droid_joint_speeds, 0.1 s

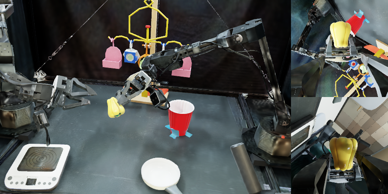R joints -13 25 0 -104 -71 -62, -97 63 197, -86 37 -35, -50 -48 72, 42. L joints -57 -11 45 79 70 10, -125 139 228, 34 -88 -34, 50 48 -72, 62. Camera -808 -98 618, 88 9 -47, 12 -99 4

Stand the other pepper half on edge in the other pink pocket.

[0.00, 0.00, 0.00, 0.00, 0.00, 0.00, 1.00, 0.41, -0.01, 0.08, 0.27, -0.48, 0.05, 0.01]
